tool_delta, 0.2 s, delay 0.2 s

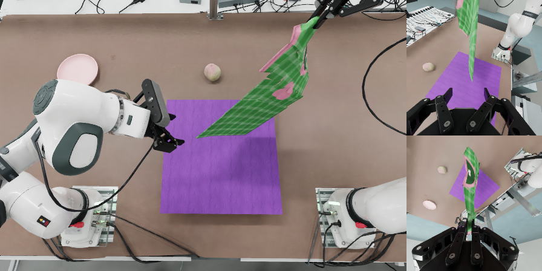R 210 374 355, -41 87 -28, 57 1 -82, 12. L -85 663 237, 60 79 11, 33 -13 -94, 84. Camera 1042, -2 95 32, 100 2 0

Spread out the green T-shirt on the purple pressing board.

R500500500500500500488 L506515497516500497501
